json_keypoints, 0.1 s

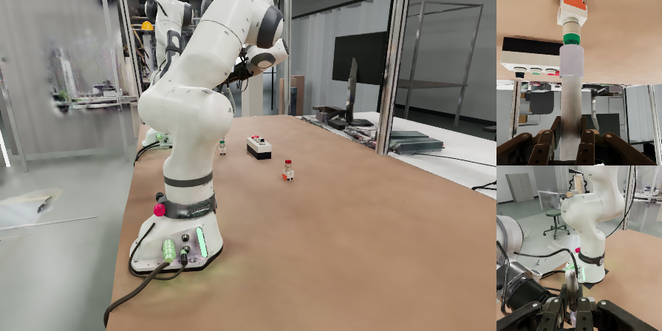R 227 223 340, -66 62 -43, 68 73 0, 15. L 224 231 185, 91 27 -30, -29 96 0, 27. Camera -50 -1213 454, 26 91 -33, 96 -28 -1
{"right": {"points": [305.9, 148.6, 391.5, 214.5, 209.7, 340.2, 238.6, 235.5, 340.1]}, "left": {"points": [114.7, 198.1, 221.7, 217.5, 253.4, 185.3, 230.9, 208.2, 185.2]}}

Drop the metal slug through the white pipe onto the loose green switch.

{"right": {"points": [309.6, 155.0, 390.9, 224.0, 223.0, 340.3, 238.0, 237.6, 340.3]}, "left": {"points": [114.7, 198.2, 221.7, 221.3, 240.7, 185.2, 227.1, 221.0, 185.2]}}
